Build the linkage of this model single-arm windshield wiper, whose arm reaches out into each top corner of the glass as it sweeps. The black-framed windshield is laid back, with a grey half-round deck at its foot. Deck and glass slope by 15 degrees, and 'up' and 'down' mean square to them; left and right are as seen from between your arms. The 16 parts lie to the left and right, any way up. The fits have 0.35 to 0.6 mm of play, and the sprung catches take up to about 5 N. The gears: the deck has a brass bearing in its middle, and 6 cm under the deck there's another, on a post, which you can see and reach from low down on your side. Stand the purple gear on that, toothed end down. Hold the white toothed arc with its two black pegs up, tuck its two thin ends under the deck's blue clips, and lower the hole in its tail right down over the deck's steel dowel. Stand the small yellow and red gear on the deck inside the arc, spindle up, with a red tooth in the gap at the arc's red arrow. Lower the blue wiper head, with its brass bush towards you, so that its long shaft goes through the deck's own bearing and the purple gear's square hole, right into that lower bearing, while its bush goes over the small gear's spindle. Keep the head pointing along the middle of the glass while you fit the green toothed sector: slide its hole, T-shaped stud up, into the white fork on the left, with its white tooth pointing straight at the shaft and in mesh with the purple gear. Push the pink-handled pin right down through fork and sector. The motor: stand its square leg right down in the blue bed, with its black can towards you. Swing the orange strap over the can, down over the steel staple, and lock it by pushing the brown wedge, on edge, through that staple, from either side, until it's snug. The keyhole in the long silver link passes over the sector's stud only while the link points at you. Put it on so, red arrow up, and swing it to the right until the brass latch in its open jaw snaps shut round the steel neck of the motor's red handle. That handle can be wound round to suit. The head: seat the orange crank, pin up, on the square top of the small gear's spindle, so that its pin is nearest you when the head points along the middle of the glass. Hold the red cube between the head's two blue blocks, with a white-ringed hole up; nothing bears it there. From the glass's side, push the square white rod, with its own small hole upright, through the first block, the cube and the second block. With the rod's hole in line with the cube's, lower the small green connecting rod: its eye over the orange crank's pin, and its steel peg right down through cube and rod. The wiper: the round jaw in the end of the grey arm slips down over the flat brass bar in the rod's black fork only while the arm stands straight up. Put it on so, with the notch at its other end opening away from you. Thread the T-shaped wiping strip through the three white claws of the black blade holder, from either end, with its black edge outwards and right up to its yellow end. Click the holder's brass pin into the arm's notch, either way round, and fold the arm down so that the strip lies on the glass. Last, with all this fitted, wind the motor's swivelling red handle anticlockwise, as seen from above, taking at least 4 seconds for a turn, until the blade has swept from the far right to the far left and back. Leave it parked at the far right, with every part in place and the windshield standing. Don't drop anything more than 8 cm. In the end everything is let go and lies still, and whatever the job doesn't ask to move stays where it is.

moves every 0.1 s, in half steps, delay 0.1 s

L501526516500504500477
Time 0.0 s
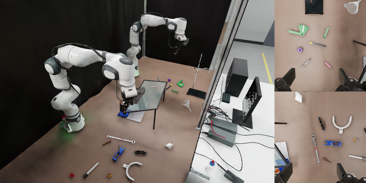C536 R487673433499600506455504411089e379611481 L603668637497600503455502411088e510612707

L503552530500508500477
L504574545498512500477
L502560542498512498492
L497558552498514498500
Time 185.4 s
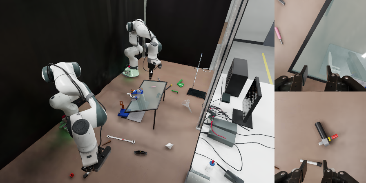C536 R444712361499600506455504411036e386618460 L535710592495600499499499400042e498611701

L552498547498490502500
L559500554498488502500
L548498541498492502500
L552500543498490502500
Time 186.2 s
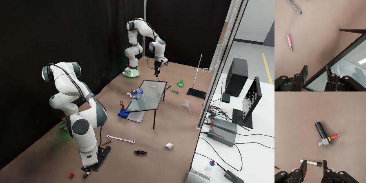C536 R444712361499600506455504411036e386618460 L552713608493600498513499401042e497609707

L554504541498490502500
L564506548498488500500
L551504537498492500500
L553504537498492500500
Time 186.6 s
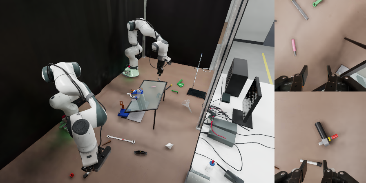C536 R444712361499600506455504411036e386618460 L561715615493600497520499402042e498609708

L555506539498490502500
L564508546498488502500
L551506535498492502500
L555508535498492502500
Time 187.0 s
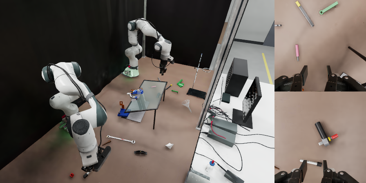C536 R444712361499600506455504411036e386618460 L569717622492600497527499404042e499609709

L559512536498492502500
L569516540498490502500
L556514529498492502500
L560520528498492502500
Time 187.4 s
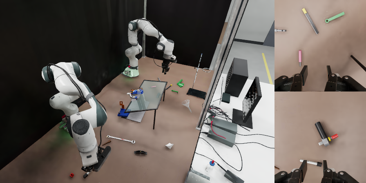C536 R444712361499600506455504411036e386618460 L577718630492600495533498406042e501609710

L566526528500490502500
L575530533500488502500
L564528522500492502500
L568530524500492504500
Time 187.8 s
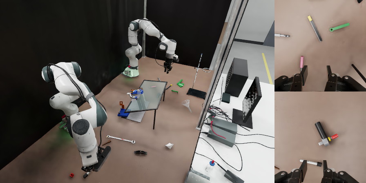C536 R444712361499600506455504411036e386618460 L585720637492599494540497408042e502609711

L572532525500492504500
L584532530502490504500
L573526519502492502500
L577528519502492502500
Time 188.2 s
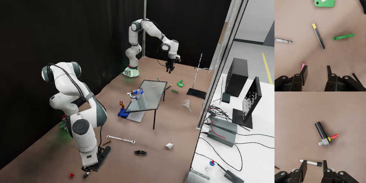C536 R444712361499600506455504411036e386618460 L592724645491599493546498411042e506610710

L581532519500492502500
L590536526500490504500
L577530519500492504500
L580534521502492502500
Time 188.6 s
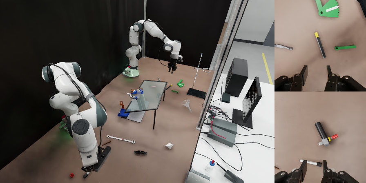C536 R444712361499600506455504411036e386618460 L601728651491599491552497414042e511612709

L582536522502492502500
L590540526502490502500
L575534519502494502500
L578540521502492502500
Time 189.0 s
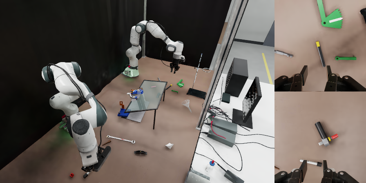C536 R444712361499600506455504411036e386618460 L609732657490599491557498418042e516614707

L582544524502492504500
L590548528500490504500
L578540521502492502500
L580546523502492502500
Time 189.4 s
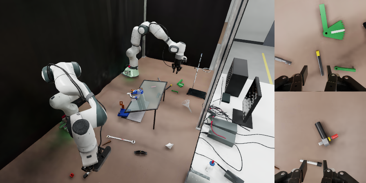C536 R444712361499600506455504411036e386618460 L617736663490599489563498422042e522616706

L580550523502492502500
L588556528502490502500
L575548519502494502500
L576552521502492502500
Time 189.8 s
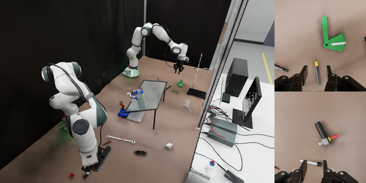C536 R444712361499600506455504411036e386618460 L625742669490599488568499427042e529620704

L578556523502492502500
L586562528502490502500
L572552521502494502500
L565560514502496502500
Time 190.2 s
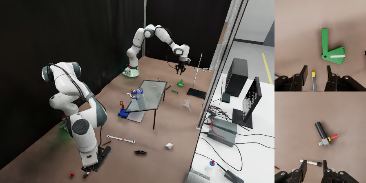C536 R444712361499600506455504411036e386618460 L633748675490599487573499432042e536625704

L556564505502498502500
L548566500502498502500
L542560500
L535554495
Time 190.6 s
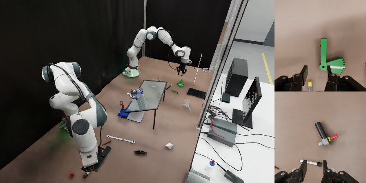C536 R444712361499600506455504411036e386618460 L638755678489599487576500435042e542629703

L529548491
L523542486
L521538486
L520536484
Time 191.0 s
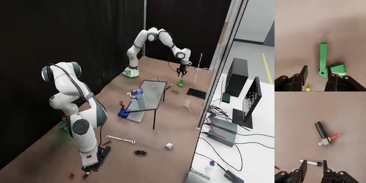C536 R444712361499600506455504411036e386618460 L639760678489599487577500436042e545632702

L520534482
L518536482
L518534482
L518530482
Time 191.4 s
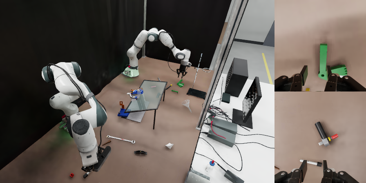C536 R444712361499600506455504411036e386618460 L639763678489599487577500436042e546633702

L518524484
L520520484
L520518484
L517516486
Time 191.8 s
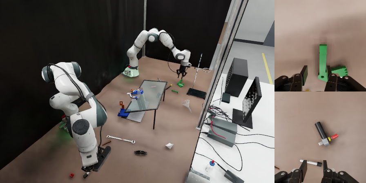C536 R444712361499600506455504411036e386618460 L639764678489599487576500435042e547635701

L513512489
L507506493
hold
L498494502
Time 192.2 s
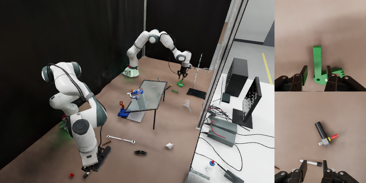C536 R444712361499600506455504411036e386618460 L642767676489599488575500434042e549637700

L496492504
L493494505
L493494505
L495494506
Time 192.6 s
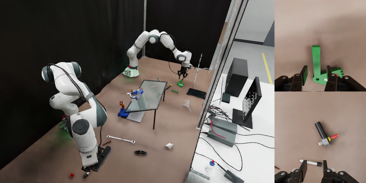C536 R444712361499600506455504411036e386618460 L642767676489599488575500434042e549638700

L495494506
L496494504
L494494501
L494496499
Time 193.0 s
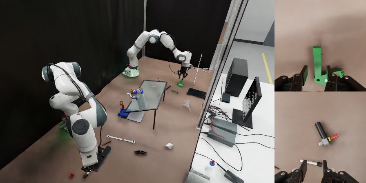C536 R444712361499600506455504411036e386618460 L642767676489599488575501434042e549638700

L494496499
L494496499
L494498499
L494500499
L494500501
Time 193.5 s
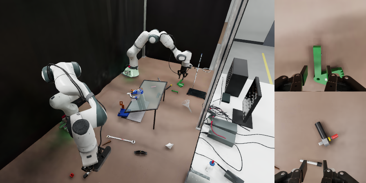C536 R444712361499600506455504411036e386618460 L642766676488599488575501434042e549637700

L498500502
L500500500
hold
hold
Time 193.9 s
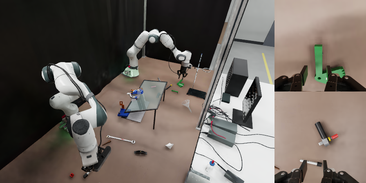C536 R444712361499600506455504411036e386618460 L641766676488599488575501434042e548637700

hold
L497518492
L493532485
L492536483
L494542483
L499542484
L505540488
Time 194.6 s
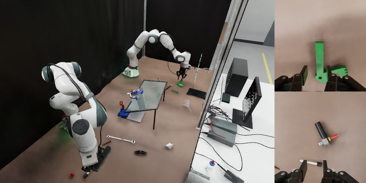C536 R444712361499600506455504411036e386618460 L638769674488599488575501434042e548637699

L509540489
L511540491
L511536489
L511536489
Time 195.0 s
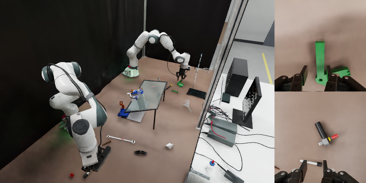C536 R444712361499600506455504411036e386618460 L637772674488599488575501434042e548638698

L511538489
L511536489
L511532489
L511526489
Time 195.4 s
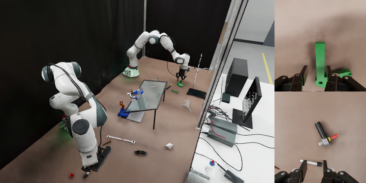C536 R444712361499600506455504411036e386618460 L637774674488599488575501434042e549639698

L513522489
L513520489
L513518491
L512514495
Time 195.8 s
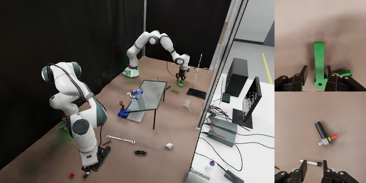C536 R444712361499600506455504411036e386618460 L637776673489599488575501434042e550640697

L512508497
L510502501
L506498501
L500496500
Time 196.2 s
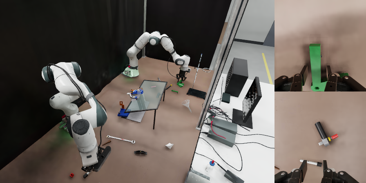C536 R444712361499600506455504411036e386618460 L639778673489599488575500434042e551642697

L496496500
L494496499
L494496499
L494496501
L494496501
L494496501
L496496502
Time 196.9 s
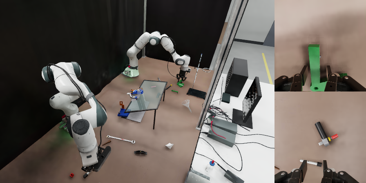C536 R444712361499600506455504411036e386618460 L639778672489599488575500434042e551642697

L496496502
L498496502
L498496502
L498496502
L498496502
L498496502
L498496502
L498496502
L496498502
L496498504
L496500504
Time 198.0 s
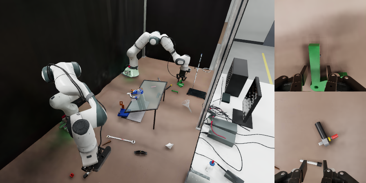C536 R444712361499600506455504411036e386618460 L639777672488599487575500434042e551641697

L496500504
L496500504
L498500504
hold
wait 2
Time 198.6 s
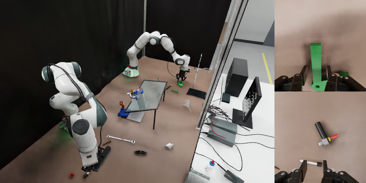C536 R444712361499600506455504411036e386618460 L638777673488599488575501434042e551641697

L502500500500500498460
L502502500500500498460
L502502500500500498460
L502502500500500498474
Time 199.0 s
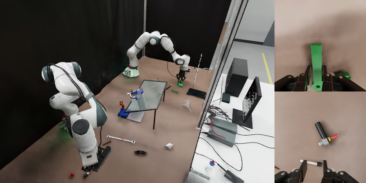C536 R444712361499600506455504411036e386618460 L638777673488599488575501434022e551641698

L502502500500500498482
L502502498500500500482
L500502498500500500482
hold
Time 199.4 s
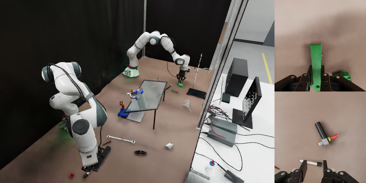C536 R444712361499600506455504411036e386618460 L638777673489599488575500434018e551641698

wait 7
R501498530499484506517 L500472498
R505496559499470512517 L498442496500498502490
R503494558499470512516 L498440498
R498492570497466512500 L483422492501494508490
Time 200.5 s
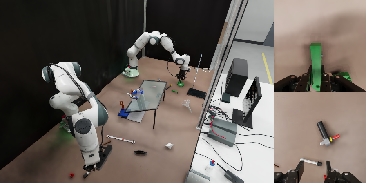C536 R445712364497600506460504408050e386618461 L639775672489599487575500434018e550640698

R489488575497464514500 L467416487503490514490
R483486579497462514500 L457414484504486518490
R482486583497462514500 L450414477504484520490
R484486583497460514500 L448416475506482523490
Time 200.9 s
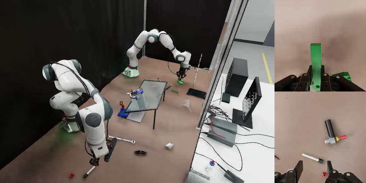C536 R448711372490599505475502403053e385616464 L634764669483598485577503436018e546635698

R482488583497460514500 L444418475506482525490
R480490564497470510500 L461438484506486519490
R480490562495470510500 L463440483506484519490
R480490564495466512500 L460438478506484523490
